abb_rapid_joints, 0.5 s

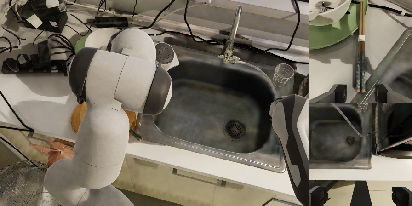R joints 0 -43 0 -156 1 117 45, 330 -249 539, 7 1 -100, -1 -100 -2, 78. L joints -20 26 21 -133 46 171 -42, 548 249 271, 28 27 -92, 65 -76 -2, 33. Camera -144 44 1415, 44 11 -89, 25 -97 0
T_ROB_R: MoveAbsJ [0.1,-43.5,-0.3,-156.5,0.8,116.9,44.9], vmax, fine, tool0;
T_ROB_R: g_MoveTo 77.9;
T_ROB_L: MoveAbsJ [-19.9,25.7,21.5,-133.2,45.9,170.6,-41.5], vmax, fine, tool0;
T_ROB_L: g_MoveTo 32.8;

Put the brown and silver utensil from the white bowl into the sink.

T_ROB_L: MoveAbsJ [-21.5,29.8,24.3,-130.6,47.8,173.0,-43.6], vmax, fine, tool0;
T_ROB_L: g_MoveTo 36.4;
